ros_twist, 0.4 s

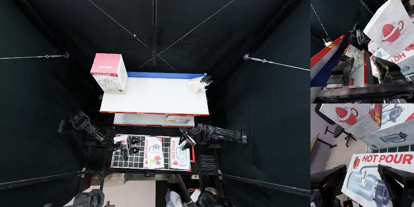R -108 -227 241, -64 63 -43, 69 23 -69, 55. L -108 88 294, 12 -99 -2, -63 -6 -78, 55. Camera -216 -6 1286, 41 -1 -91, 2 -100 2

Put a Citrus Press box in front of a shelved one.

right_twist: {linear: {x: -0.070, y: 0.090, z: 0.027}, angular: {x: -0.06, y: 0.30, z: -0.51}}
right_gripper: {position: 0.055}
left_twist: {linear: {x: -0.088, y: 0.016, z: -0.006}, angular: {x: -0.14, y: 0.01, z: -0.15}}
left_gripper: {position: 0.055}
